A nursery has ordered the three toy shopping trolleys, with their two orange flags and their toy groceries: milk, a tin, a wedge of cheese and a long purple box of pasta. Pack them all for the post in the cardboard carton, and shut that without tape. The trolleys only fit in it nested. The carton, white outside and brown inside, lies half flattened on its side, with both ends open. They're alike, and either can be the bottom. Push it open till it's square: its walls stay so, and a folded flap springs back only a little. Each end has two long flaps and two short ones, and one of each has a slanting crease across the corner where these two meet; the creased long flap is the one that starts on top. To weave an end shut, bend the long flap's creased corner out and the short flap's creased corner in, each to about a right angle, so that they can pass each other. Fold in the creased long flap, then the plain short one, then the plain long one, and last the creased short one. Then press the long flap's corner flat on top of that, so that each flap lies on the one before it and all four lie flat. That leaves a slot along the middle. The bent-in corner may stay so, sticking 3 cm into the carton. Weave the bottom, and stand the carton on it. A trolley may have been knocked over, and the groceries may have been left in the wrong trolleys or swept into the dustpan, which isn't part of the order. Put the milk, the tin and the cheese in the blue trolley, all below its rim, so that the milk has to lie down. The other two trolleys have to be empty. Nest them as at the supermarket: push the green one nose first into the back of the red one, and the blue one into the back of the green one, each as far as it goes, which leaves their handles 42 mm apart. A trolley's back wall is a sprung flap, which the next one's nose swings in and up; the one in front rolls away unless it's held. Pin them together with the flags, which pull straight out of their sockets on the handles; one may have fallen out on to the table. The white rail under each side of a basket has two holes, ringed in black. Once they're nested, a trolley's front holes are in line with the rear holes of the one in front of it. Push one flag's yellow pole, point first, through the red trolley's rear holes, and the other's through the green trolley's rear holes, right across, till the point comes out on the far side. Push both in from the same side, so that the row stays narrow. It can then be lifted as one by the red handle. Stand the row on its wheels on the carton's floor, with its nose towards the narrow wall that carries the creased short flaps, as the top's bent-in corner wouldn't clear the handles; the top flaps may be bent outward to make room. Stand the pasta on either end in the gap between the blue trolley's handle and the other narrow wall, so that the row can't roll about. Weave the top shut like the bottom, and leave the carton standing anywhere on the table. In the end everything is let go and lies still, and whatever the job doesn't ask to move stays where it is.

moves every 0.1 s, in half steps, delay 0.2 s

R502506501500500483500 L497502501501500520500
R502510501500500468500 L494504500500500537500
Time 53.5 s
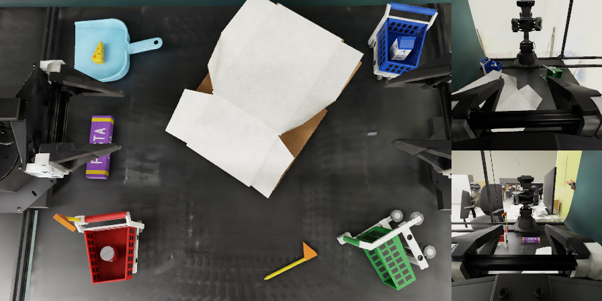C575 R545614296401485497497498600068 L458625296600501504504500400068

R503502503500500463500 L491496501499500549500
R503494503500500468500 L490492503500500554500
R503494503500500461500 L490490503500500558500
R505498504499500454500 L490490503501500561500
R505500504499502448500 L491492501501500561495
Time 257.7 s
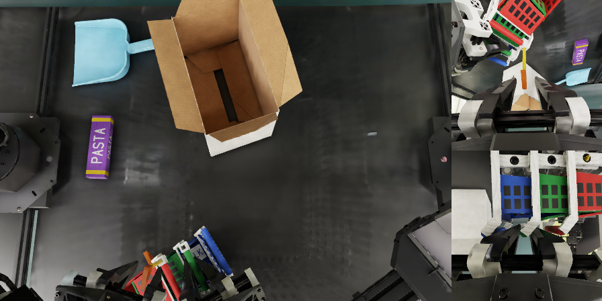C575 R480671250458556572413499450010 L466646248517588544405503530027

L505500509500496500487
L504500506500496500487
L504502506500496500492
L504500506
L505502504
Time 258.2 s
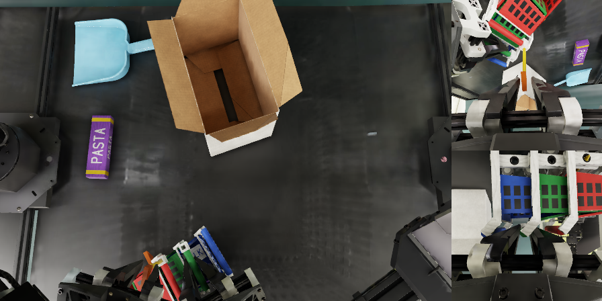C575 R480671250458556572413499450010 L466647248517588544405503530015

hold
hold
L501500498500500500485
L501500498500500500485
L501500498500500500495
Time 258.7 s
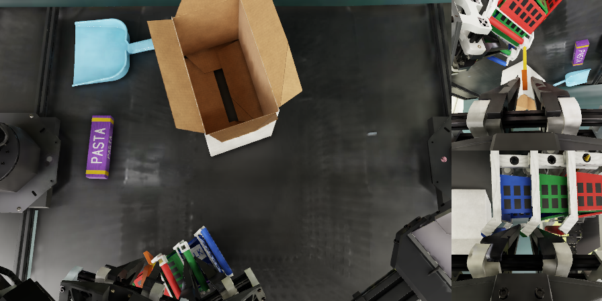C575 R480671250458556572413499450010 L466647249516588544404503529006

L500500500500500500495
L500500500500500500495
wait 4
L501484498
L499468497
L500456496
L498452495
L498448499494500500495
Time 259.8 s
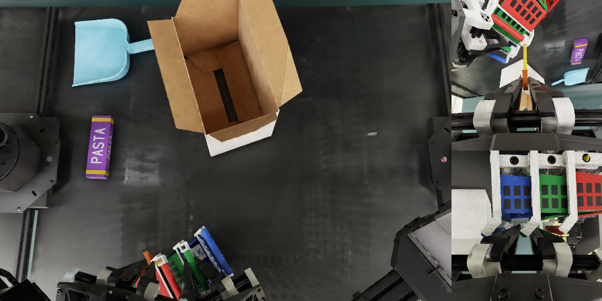C575 R480671250458556572413499450010 L466642248516588545404503527006

L496444505490500498495
L490460513478496495495
L488476523468490494495
L487492532461488495495
L484504534458486496495
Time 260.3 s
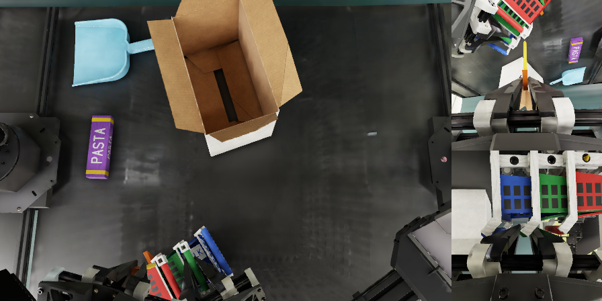C575 R480671250458556572413499450010 L465634250516592535403508524006

L484508534458486496495
L483510532458486496495
L483514532458488498495
L481518531458488498495
L481522531459490501495
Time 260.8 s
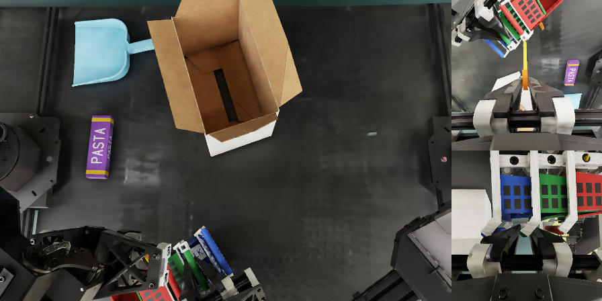C575 R480671250458556572413499450010 L462635257517598506402517509006

L479526530459490501495
L480530529457488500495
L481532527458486498495
L483536526458486496495
L483540526457486495495
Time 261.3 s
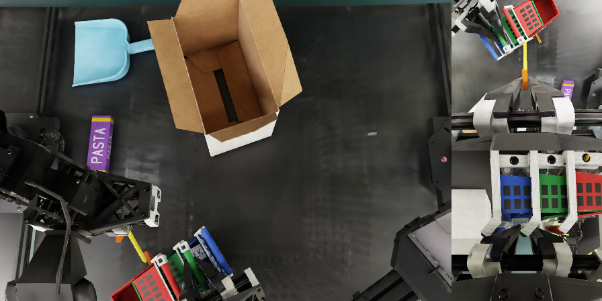C575 R480671250458556572413499450010 L459639265520595477402519493006

L484546528457484495495
L486550529457480495495
L485558531457480495495
L485562531457480495495
L483570532457482500495
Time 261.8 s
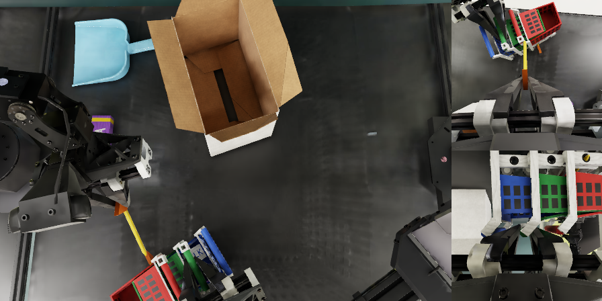C575 R480671250458556572413499450010 L455647273530583452405521476006

L484574530456484502495
L485580526455486504495
L485584522455486504495
L487586512458484502495
L486586507459484501495
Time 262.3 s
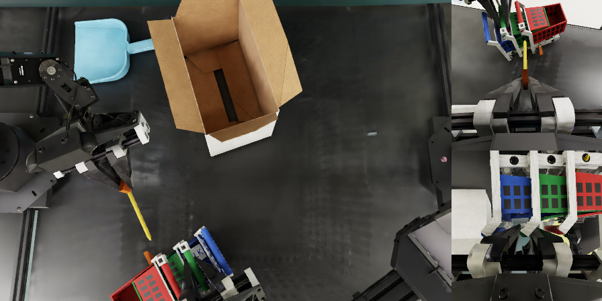C575 R480671250458556572413499450010 L453663281540563433409515461006

L489562500471488503495
L489562496476488505495
L487570488477492504495
L487572490479492504495
L489564489481492505495
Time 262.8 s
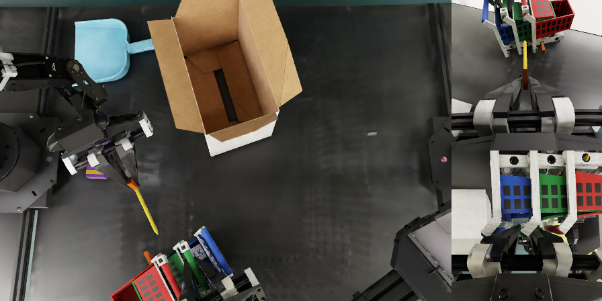C575 R480671250458556572413499450010 L452676282545551426412510453006

L488556487483494506495
L488548487485494505495
L488540487487494506495
L486530486490496504495
L488522482491498505495
